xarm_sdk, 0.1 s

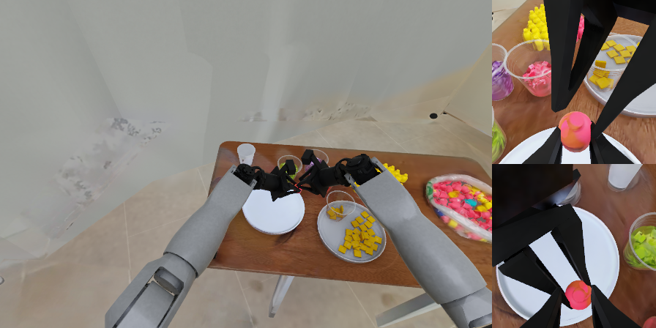R 641 -140 166, 35 61 -71, 86 -51 -1, 25. L 646 -130 129, 10 -89 -45, -99 -11 0, 22. Base. Camera 157 58 819, 66 -2 -75, -2 -100 0
right.set_servo_cartesian([641.2, -140.4, 165.6, -179.2, -44.4, 58.9])
right.set_gripper_position(232)
left.set_servo_cartesian([645.8, -129.9, 128.9, -179.6, -63.4, -84.3])
left.set_gripper_position(209)
base.move(0.0, 0.0, 0.0)

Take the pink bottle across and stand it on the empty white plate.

right.set_servo_cartesian([637.4, -170.0, 170.6, -179.6, -43.8, 57.3])
right.set_gripper_position(244)
left.set_servo_cartesian([644.8, -115.6, 131.0, -178.6, -63.6, -81.9])
left.set_gripper_position(167)
base.move(-0.1, -0.2, 0.0)
